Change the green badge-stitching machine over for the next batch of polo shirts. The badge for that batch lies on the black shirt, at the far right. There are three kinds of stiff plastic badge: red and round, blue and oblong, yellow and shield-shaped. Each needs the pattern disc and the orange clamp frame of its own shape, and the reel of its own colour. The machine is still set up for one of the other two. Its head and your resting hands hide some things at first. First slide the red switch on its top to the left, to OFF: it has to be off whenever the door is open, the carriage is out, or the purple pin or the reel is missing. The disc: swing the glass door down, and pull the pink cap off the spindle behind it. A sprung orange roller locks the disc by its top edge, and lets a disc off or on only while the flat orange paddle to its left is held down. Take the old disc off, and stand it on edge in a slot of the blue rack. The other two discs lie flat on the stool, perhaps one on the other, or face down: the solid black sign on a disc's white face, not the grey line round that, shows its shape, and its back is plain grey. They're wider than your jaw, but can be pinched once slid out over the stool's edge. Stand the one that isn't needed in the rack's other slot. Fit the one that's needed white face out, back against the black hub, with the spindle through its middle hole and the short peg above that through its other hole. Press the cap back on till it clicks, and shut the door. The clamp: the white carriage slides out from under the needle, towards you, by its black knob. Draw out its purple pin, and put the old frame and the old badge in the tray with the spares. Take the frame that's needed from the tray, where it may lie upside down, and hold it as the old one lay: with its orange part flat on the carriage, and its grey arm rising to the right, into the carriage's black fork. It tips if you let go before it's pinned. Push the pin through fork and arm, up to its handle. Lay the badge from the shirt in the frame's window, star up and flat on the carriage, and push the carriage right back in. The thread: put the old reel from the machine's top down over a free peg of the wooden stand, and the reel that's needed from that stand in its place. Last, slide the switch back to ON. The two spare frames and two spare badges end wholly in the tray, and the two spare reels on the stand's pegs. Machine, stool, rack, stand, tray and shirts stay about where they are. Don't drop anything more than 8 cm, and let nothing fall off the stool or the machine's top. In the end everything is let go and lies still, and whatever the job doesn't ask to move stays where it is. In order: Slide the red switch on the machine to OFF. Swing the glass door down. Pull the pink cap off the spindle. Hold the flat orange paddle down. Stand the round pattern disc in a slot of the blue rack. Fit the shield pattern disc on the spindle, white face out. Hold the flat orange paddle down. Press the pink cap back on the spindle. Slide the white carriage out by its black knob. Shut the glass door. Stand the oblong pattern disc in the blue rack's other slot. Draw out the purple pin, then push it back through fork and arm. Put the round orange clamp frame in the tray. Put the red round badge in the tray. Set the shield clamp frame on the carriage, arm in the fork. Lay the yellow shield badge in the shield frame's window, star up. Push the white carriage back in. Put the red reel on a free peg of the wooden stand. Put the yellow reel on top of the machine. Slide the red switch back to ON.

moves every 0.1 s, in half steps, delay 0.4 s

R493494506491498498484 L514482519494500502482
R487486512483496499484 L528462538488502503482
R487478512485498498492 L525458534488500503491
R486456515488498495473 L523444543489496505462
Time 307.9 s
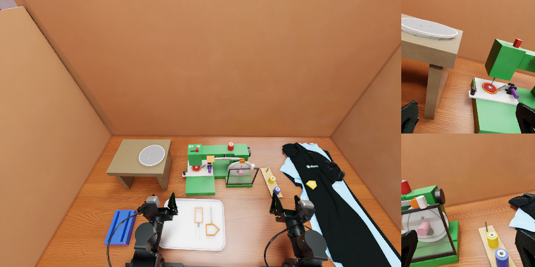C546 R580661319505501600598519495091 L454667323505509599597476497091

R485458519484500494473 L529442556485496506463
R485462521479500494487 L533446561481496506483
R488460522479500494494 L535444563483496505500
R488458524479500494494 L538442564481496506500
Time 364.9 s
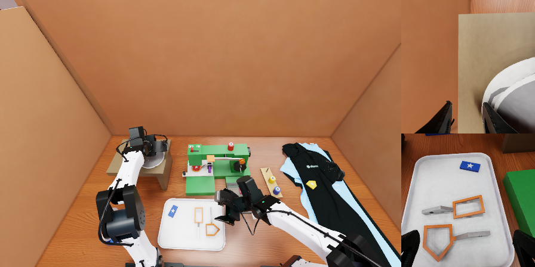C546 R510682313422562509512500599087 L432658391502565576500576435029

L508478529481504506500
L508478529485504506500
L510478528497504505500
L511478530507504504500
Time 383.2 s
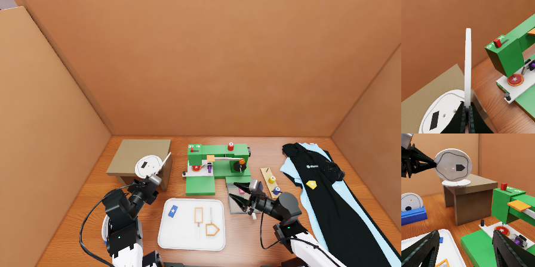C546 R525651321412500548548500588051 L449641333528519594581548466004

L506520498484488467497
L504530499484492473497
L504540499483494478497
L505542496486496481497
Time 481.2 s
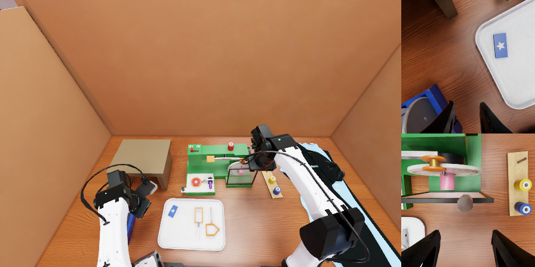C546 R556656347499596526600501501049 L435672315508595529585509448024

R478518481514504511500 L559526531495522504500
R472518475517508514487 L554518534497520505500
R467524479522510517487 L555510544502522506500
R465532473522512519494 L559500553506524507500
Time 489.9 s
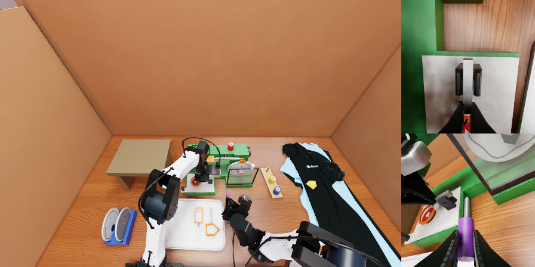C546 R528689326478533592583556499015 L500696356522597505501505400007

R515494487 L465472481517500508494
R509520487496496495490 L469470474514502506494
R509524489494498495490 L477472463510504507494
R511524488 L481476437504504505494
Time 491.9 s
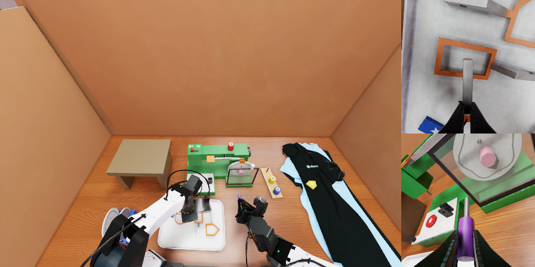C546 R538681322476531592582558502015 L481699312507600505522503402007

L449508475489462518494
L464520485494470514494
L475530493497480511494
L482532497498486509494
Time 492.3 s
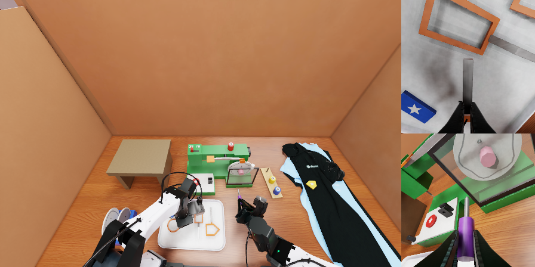C546 R538681322476531592582558502015 L473701307501600499539499408007

L485518500502492508494
L490510507504494505494
L493508512506496505494
L494508516505498503494
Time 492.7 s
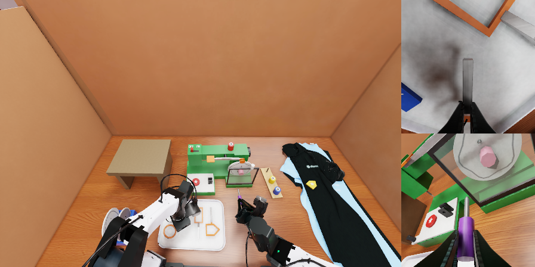C546 R538681322476531592582558502015 L470705304497600494551496414007

L494508514505498503494
L494508514505500503494
L496508514506500505494
L492504509504500505494
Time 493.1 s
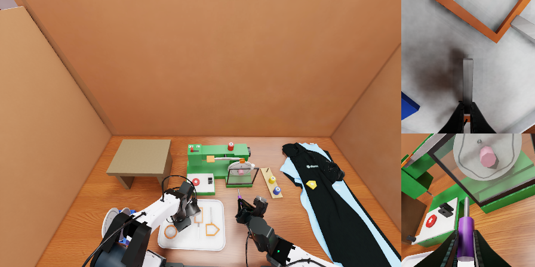C546 R538681322476531592582558502015 L470707305497600495553497416007

L491502505504500505494
L491502505
L491502505
L491502505
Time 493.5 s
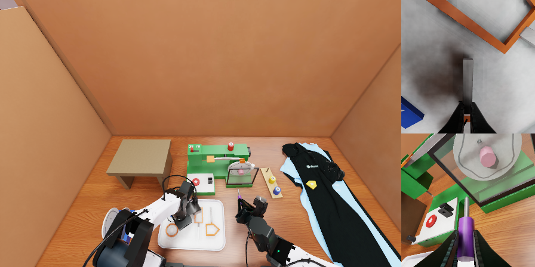C546 R538681322476531592582558502015 L470709307498600497554498416007

L491502505
L493502504
L493502504
L493502504
L493502504
L493502504
L493502504
L493502504
L493502504501500504518
L493502504501500504518
L497464511505500503513
L504424522508500500500
L511406532515496494500
L519406544525494486500
L516440533522486483528
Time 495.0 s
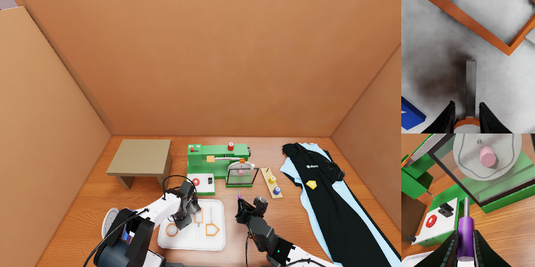C546 R538681322476531592582558502015 L470709307497600497554499416024

L511470524521480479528
L516476533522474475527
L523474535523474470515
L527470542525472470507
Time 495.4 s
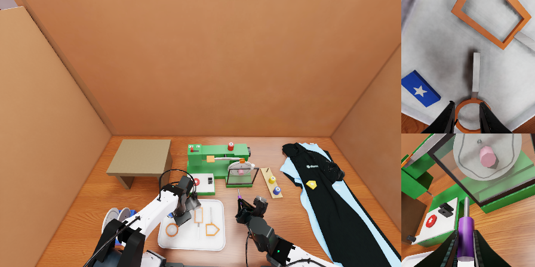C546 R538681322476531592582558502015 L470699310498600502555503417031

L529470543524472468500
L529470548524472468500
L530472552522472469500
L529474556522472469500
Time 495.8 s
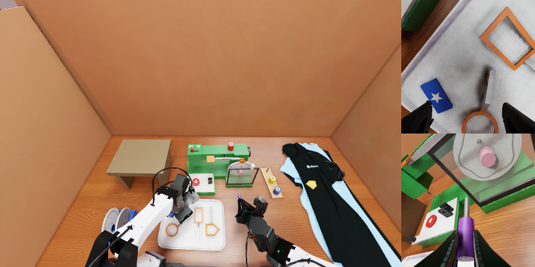C546 R538681322476531592582558502015 L472696317507598517565508425066

L528476559520472469500
L526478561518472470500
L525480565516472470500
L517486543510480478500
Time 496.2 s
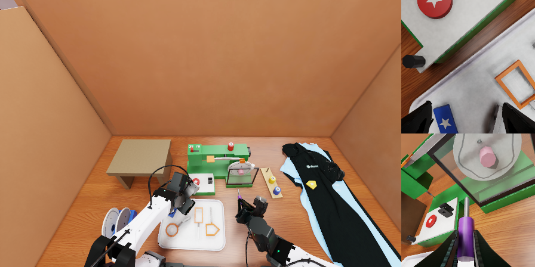C546 R538681322476531592582558502015 L476693327517592535577510437066

L517476543509484481500
L520464555515486481500
L519460557515488481500
L518482541509492487500
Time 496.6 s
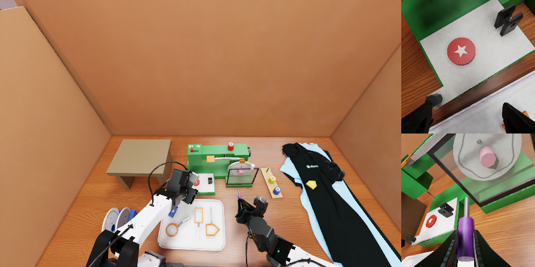C546 R538681322476531592582558502015 L480689340523583551586507449066

L516504527504496491500
L517518516
L512518507
L509522502496500499500
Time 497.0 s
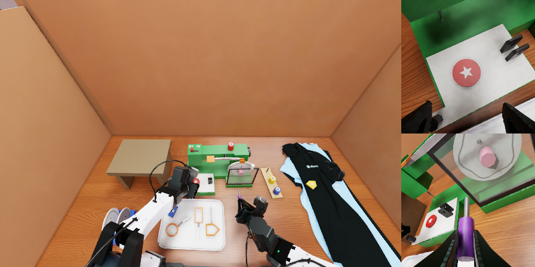C546 R538681322476531592582558502015 L482688346525577558590504456066

L507520504
L510518507
L511512509
L510510507
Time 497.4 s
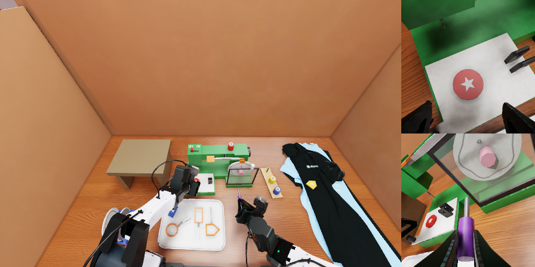C546 R538681322476531592582558502015 L483691349526576560591502458066

L510510505
L510512505
L509510504
L508506500
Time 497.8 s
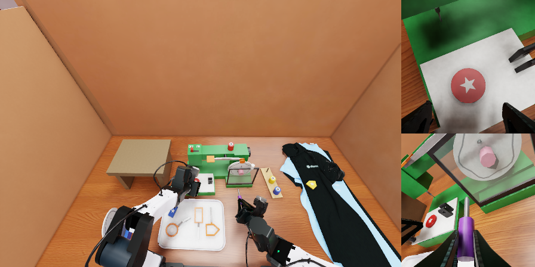C546 R538681322476531592582558502015 L483694351526577559591502458066

L508500498
L508498498
L508498498
L508498498
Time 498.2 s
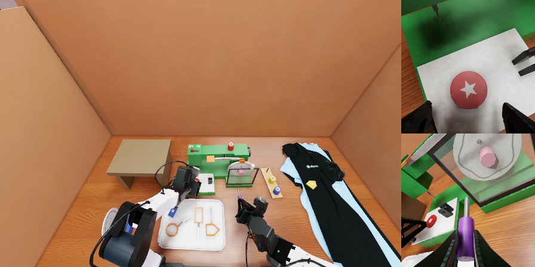C546 R538681322476531592582558502015 L484696352526577559591502458066

L508498498
L506498498
hold
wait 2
L509494524505500496500
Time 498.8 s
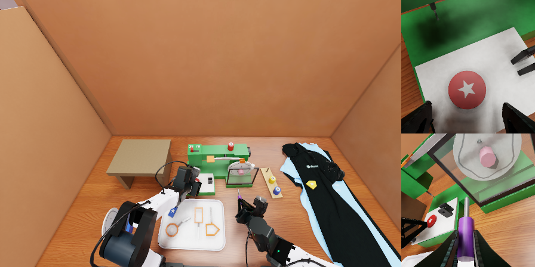C546 R538681322476531592582558501015 L484697352526577559591501458066

L518490547509500495500
L516516541503500497500
L512536526498500499500
L505530511
L505510509
L504498507
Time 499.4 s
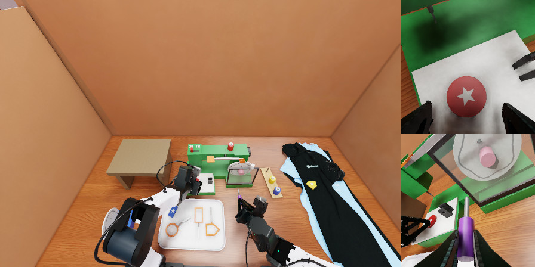C546 R538681322476531592582558501015 L485698354526576559591501458066

L506498507
L504498507
L504498507
L504500507
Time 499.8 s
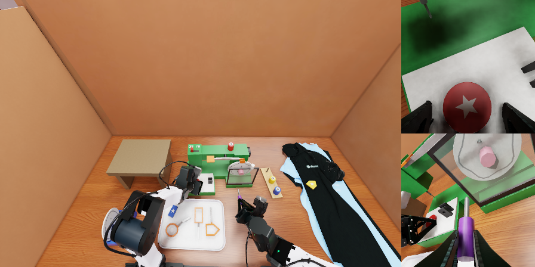C546 R538681322476531592582558501015 L486702356526577558591501458066

L504498505
L503500503502500499468
L502500501500500500468
L502500499500502500485
L502498499500502500492
L502498499500502500492
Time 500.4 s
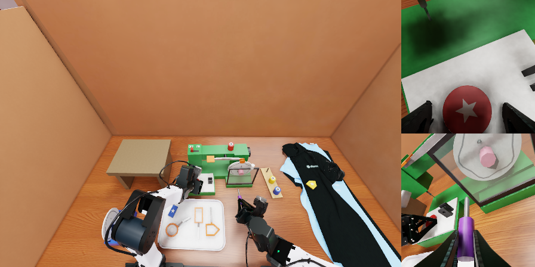C546 R538681322476531592582558501015 L486702356526577559591501459058

L502500499500500500492
L499472498
L499444496
L491450476498504501490
L486458467502506499490
L487464448504518499490
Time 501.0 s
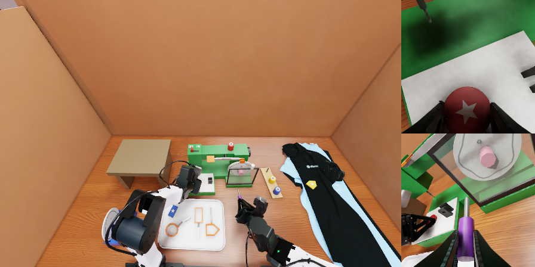C546 R538681322476531592582558501015 L486702356526577558591500458042

L482476424502528499490
L484484411502540499490
L486482410504546499490
L492488436506536500490
